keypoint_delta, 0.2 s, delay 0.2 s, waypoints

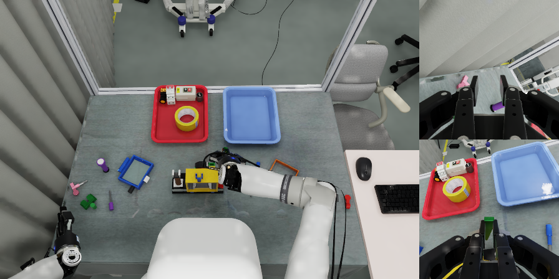R 61 1065 552, -7 64 77, 97 21 -9, 13. L -520 1127 341, -42 25 87, 46 -77 44, 31. Camera 1292, 0 87 49, 100 0 0

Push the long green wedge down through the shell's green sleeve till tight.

R448489469528498505502484511 L500500500498504498502497502
